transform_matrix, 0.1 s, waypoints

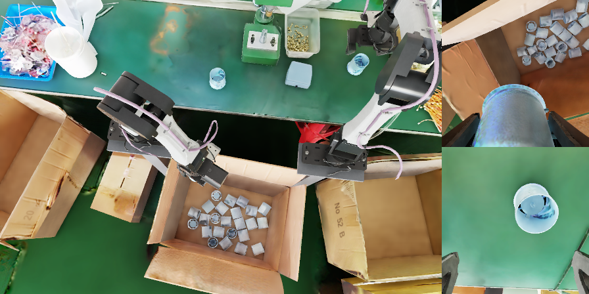R 323 -357 844, 2 0 -100, 9 -100 0, 90. L -88 119 673, 2 3 -100, -46 -89 -4, 51. Camera -252 17 1702, 24 3 -97, 13 -99 0
right matrix: 0.996 0.087 0.019 0.323 0.087 -0.996 0.003 -0.357 0.019 -0.002 -1.000 0.844; gripper: 0.090
left matrix: 0.886 -0.463 0.017 -0.088 -0.464 -0.885 0.033 0.119 0.000 -0.037 -0.999 0.673; gripper: 0.051

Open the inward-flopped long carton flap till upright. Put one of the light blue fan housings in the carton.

right matrix: 0.998 0.066 -0.010 0.340 0.066 -0.998 0.005 -0.376 -0.010 -0.005 -1.000 0.839
left matrix: 0.898 -0.440 0.002 -0.120 -0.440 -0.898 0.012 0.113 -0.003 -0.011 -1.000 0.634; gripper: 0.025
